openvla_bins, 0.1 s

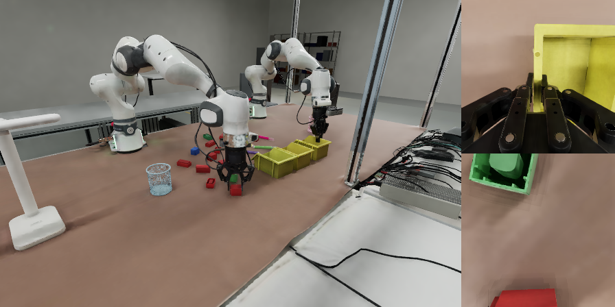R 19 128 900, 0 92 39, 100 0 1, 43. L 464 -73 1261, 4 97 25, -79 18 -59, 10. Camera 505, 0 -92 -40

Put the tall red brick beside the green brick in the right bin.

128 119 125 128 129 128 9 128 128 128 128 128 128 1
